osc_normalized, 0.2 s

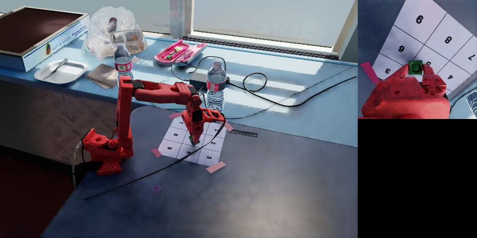R 184 126 31, 7 4 -100, -56 83 0, 21. Camera 288 -372 529, -22 73 -65, 95 30 1

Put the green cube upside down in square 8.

[-0.023, 0.014, -0.031, -0.126, 0.188, 0.030, 0.87]
